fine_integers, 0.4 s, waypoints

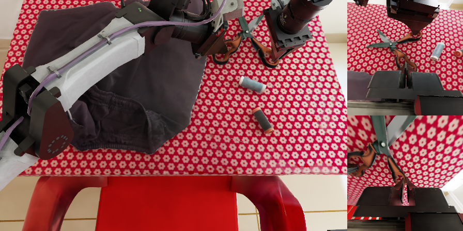R 435 -266 15, 23 5 -97, 22 -98 1, 7. L 452 -139 22, 7 -90 -43, -100 -8 0, 0. Camera 44 7 552, 40 -3 -92, -4 -100 2
43515,-26636,1498,-30794,-3471,-3679,699,45166,-13933,2163,16011,-14717,10080,0

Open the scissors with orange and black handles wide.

43981,-26731,1512,-30613,-4076,-3788,0,45078,-14046,1656,16170,-14759,9901,0
